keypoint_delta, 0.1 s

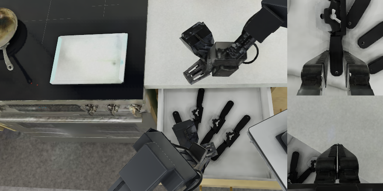R 62 770 389, -16 86 49, 86 -13 49, 0. L 15 969 150, -7 96 28, 96 -2 30, 24. Camera 850, -15 92 36, 99 16 0

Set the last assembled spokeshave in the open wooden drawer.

R500500500500500500500500500 L491511498481502494504500500
